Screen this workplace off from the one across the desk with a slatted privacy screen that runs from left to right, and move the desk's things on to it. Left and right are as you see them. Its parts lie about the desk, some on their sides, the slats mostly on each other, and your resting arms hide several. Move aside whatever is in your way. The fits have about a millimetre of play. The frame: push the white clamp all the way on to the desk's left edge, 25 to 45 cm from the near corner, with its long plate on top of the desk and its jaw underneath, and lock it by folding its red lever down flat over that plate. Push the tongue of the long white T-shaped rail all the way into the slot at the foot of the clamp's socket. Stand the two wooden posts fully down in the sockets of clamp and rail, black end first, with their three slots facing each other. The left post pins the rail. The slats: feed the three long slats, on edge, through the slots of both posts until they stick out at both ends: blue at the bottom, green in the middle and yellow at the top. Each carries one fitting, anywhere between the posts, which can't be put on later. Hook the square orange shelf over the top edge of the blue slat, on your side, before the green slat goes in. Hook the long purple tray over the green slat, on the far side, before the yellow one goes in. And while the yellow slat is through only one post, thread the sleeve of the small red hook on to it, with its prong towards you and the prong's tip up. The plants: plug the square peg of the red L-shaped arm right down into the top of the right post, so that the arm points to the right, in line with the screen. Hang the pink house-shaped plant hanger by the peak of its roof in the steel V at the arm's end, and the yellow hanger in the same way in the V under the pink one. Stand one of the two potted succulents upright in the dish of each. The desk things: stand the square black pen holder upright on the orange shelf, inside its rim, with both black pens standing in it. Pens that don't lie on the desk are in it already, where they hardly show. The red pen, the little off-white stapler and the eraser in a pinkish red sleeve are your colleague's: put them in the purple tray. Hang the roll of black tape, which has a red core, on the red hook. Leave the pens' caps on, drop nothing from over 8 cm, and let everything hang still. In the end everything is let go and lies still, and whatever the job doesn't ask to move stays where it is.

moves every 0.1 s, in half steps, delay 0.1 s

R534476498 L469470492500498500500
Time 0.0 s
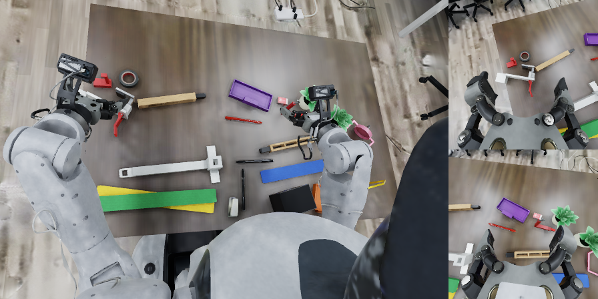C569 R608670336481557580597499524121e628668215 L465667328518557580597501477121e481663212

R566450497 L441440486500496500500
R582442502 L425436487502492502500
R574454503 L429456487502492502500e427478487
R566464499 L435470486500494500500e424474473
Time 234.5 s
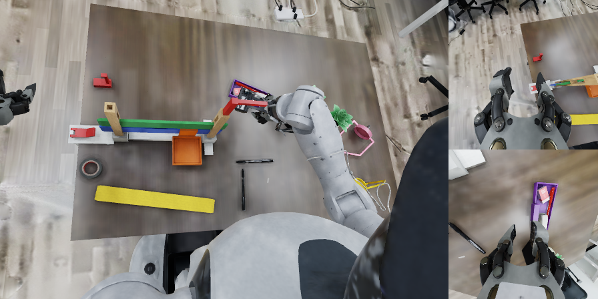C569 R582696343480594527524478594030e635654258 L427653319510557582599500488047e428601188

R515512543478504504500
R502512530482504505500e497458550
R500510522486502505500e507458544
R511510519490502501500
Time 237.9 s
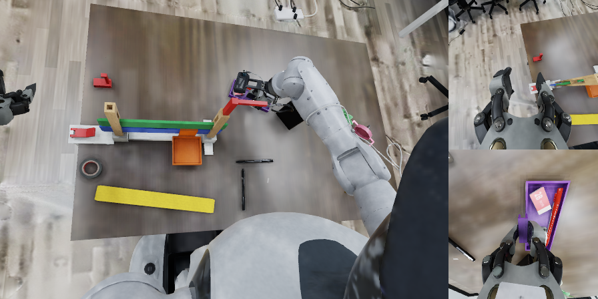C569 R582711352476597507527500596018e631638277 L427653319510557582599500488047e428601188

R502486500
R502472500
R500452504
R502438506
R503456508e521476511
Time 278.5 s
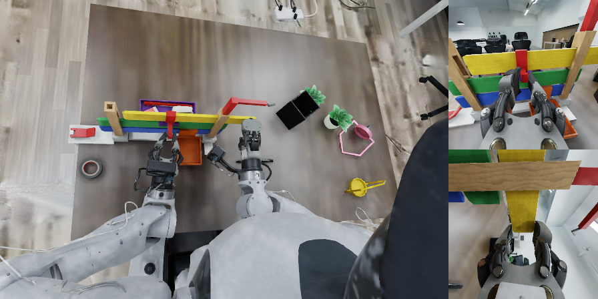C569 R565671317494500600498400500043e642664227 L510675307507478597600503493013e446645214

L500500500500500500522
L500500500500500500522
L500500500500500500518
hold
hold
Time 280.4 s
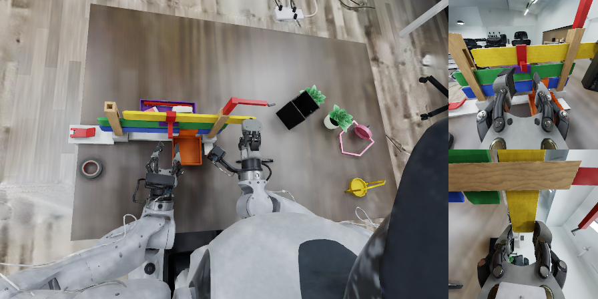C569 R565671317494500600498400500043e642664227 L510677300507478597600503493033e447646207

Le503502490
hold
hold
hold
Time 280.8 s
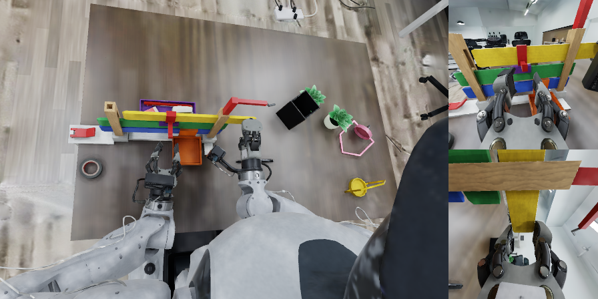C569 R565671318494500600498400500043e642664227 L510677300507478597600503493033e447646206

R490500499
R480500497
R480500497
R482500499
R484500499
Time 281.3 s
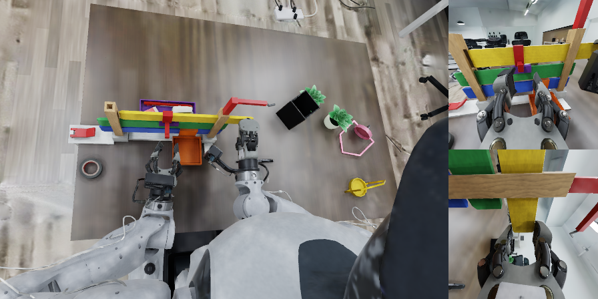C569 R562671317494500600498400500043e640665227 L510677300507478597600503493033e447646206

R484500497
R484500497
R482500499
R482500499e489502511
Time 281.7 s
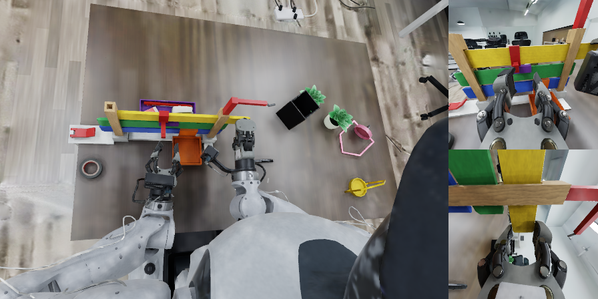C569 R559671317494500600498400500043e638665228 L510677300507478597600503493033e447646206

R490500499e495500510
R494500498
hold
hold
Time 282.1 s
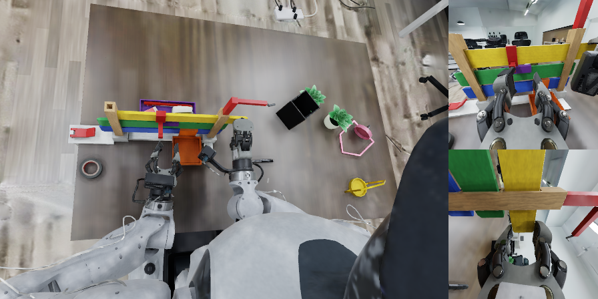C569 R558671317494500600498400500043e637665229 L510677300507478597600503493033e447646206

R498500500498500500519
R498500500498500500519
R498498500500500500517
hold
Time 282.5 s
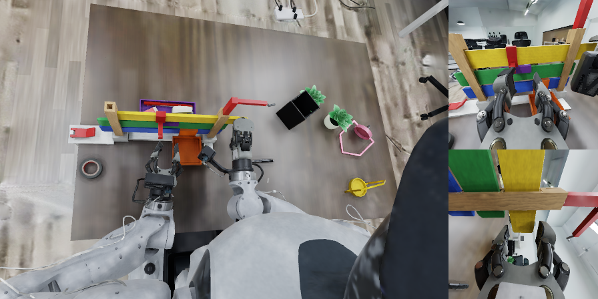C569 R558671317494500600498400500061e637665229 L510677300507478597600503493033e447646206

hold
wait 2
R526500492
R551500484
R566504491
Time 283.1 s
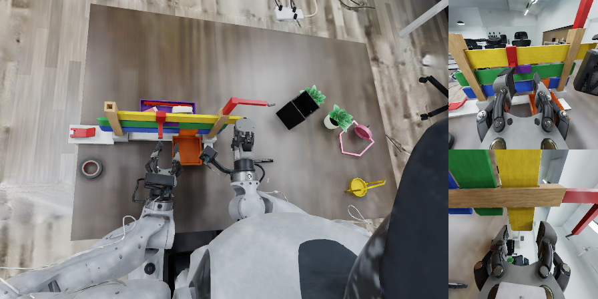C569 R564670316494500600498400500061e642664228 L510677300507478597600503493033e447646206

R564504502
R547502519
R532502530
R513498537500500500460
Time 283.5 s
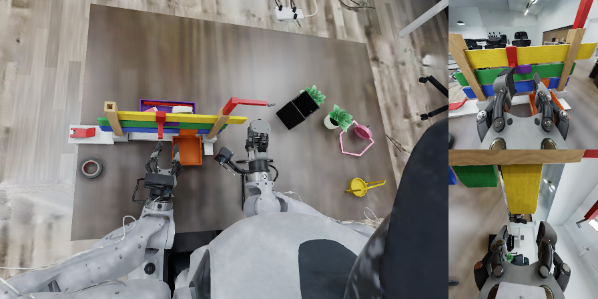C569 R572671318494501600498400500061e648661228 L510677300507478597600503493033e447646206

R503498540500500500460
R488498527500500500463
R479498513500500500482
R470500504500498500492
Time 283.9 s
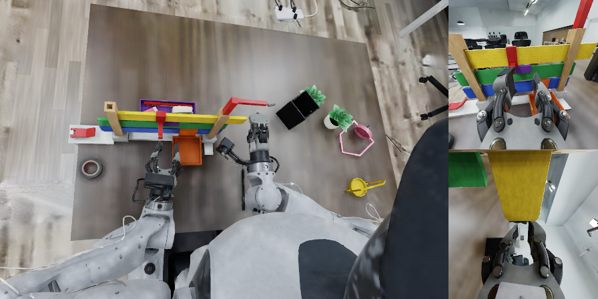C569 R570671324495501600498400500013e646662231 L510677300507478597600503493033e447646206

R468500500
R468500498
R468500496
R468500498
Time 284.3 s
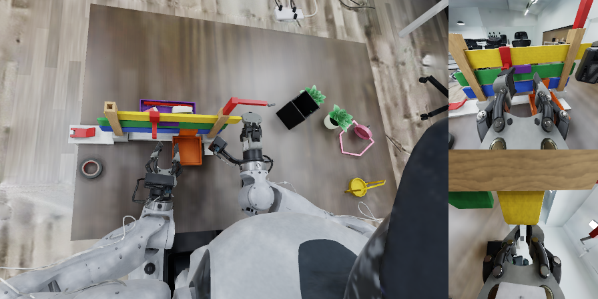C569 R565671324494500600498400500012e642663231 L510677300507478597600503493033e447646206

R468500498
R501498488
R533496478
R533498484
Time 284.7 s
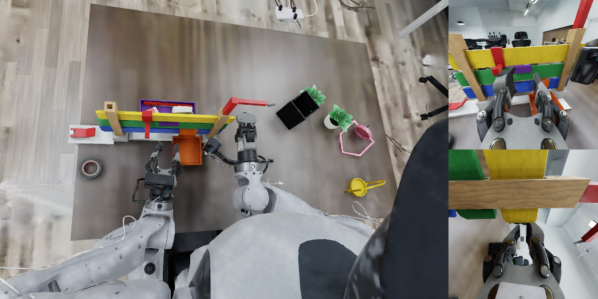C569 R564670322494500600498400500012e641664231 L510677300507478597600503493033e447646206

R525494480
R520488475
R518490473
R514492477
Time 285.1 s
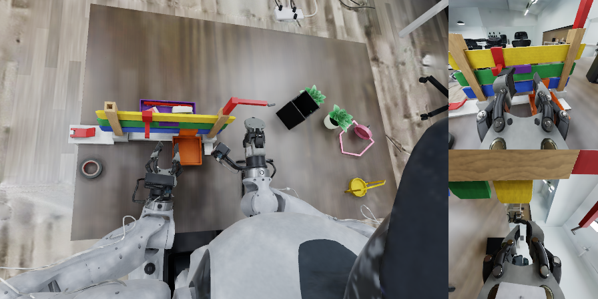C569 R568668318494500600498400500012e646662228 L510677300507478597600503493033e447646206

R513494481
R511496485
R509496485
R507496485
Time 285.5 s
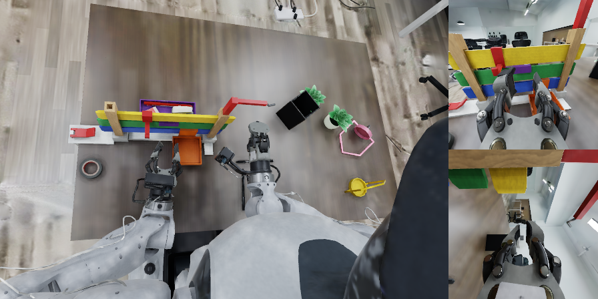C569 R570666315494500600498400500012e649661227 L510677300507478597600503493033e447646206

R507496487
R509496487
R505498492
R502502496
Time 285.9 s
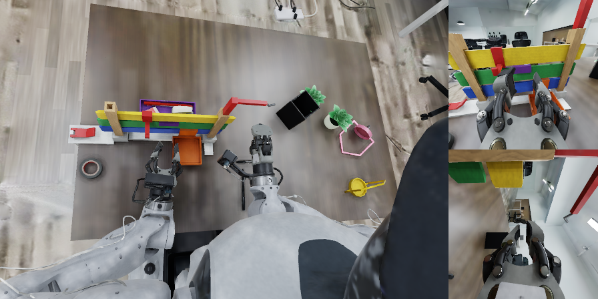C569 R572665313494500600498400500012e650660226 L510677300507478597600503493033e447646206

hold
hold
L488504473490498499500
L476510446482496497500
L474512438480498497500
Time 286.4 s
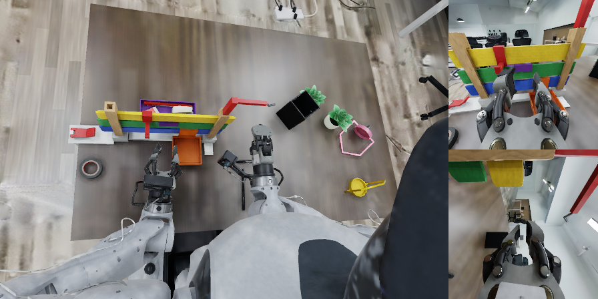C569 R572666313494500600498400500012e651660226 L507679294506485599600501495033e444642203

L468516448472496496540
L459518457464494497540e465446458
L456516467462494495540e463440464
L454516475464494495529
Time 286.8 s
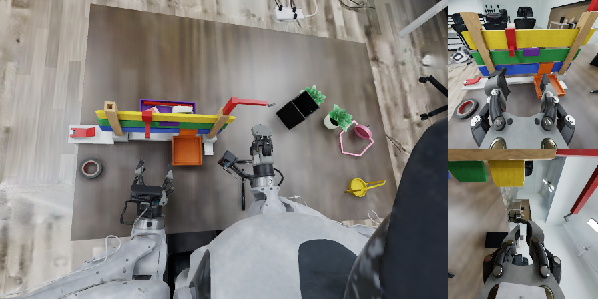C569 R572666313494500600498400500012e651660226 L498683286501511599600497499081e437631198

L457514483464494495517
L457514487462494495507
L457512493462494495500
L458512497464494497500e473438510
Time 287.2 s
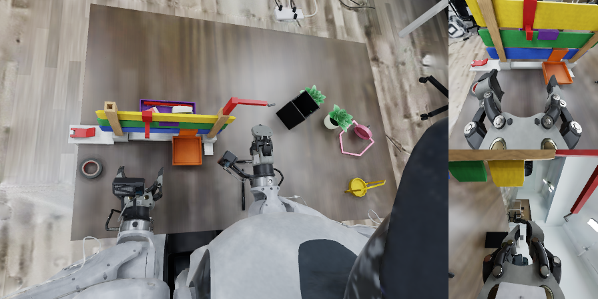C569 R572666313494500600498400500012e651660226 L491688283498536593600493505093e430620198

L458510501466494496500e475438514
L458512501464494495500
L460512505464494495500
L461508509466494496500
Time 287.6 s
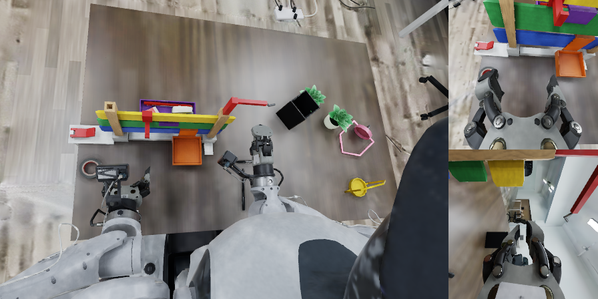C569 R572666313494500600498400500012e651660226 L481693282495563577599491513093e425606203

L461508511466494496500
L459508513466496496500
L457508515466496496500
L453510515466494496500
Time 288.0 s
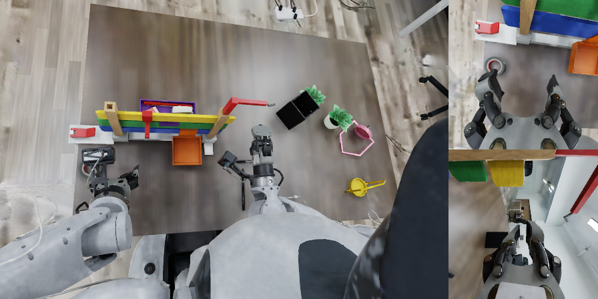C569 R572666313494500600498400500012e651660226 L474697282496581559598492519093e423598208

L453512517466494496500
L453512517466494496500
L453512517466492496500
L457516517468492496500
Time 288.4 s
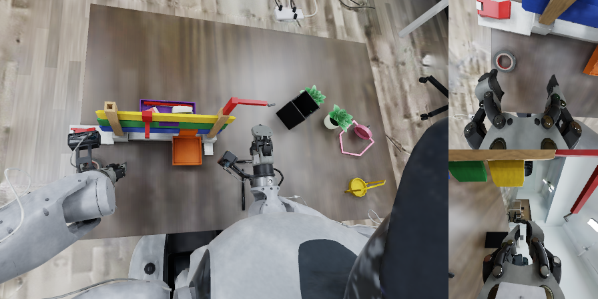C569 R572666313494500600498400500012e651660226 L465701282497594533597495525093e423597210

L459518517470492496500
L465516514472492496500
L473512514480494497500
L483512509486496497500
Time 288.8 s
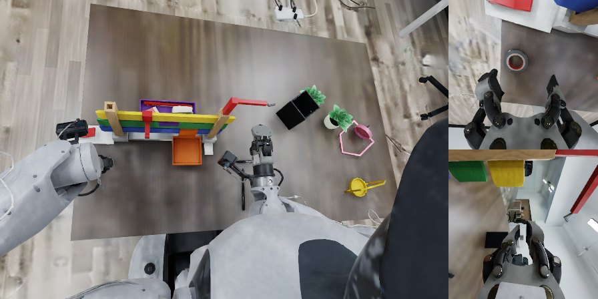C569 R572666313494500600498400500012e651660226 L458705283498599511595498530093e425607211

L486514503488496497500
L488512503490498499500
L488510503492498499500
L490510503492498499500
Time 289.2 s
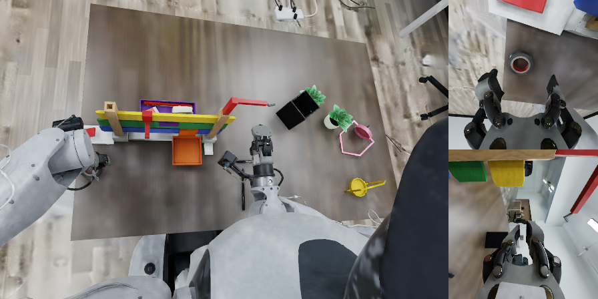C569 R572666313494500600498400500012e651660226 L455707283499600504595499532093e426612213

L490510501492498499500
L492510503492498499500
L492508501494498498500
L498504502
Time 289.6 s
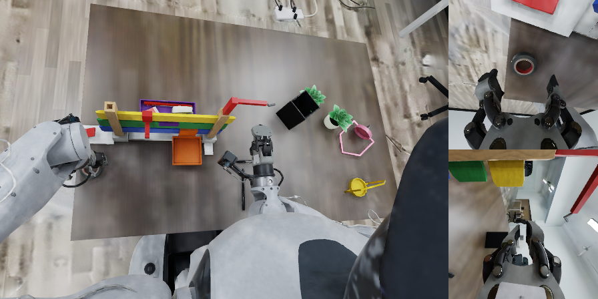C569 R572666313494500600498400500012e651660226 L454709283500600499594500533093e426614215

hold
hold
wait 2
L500520500
L502540500
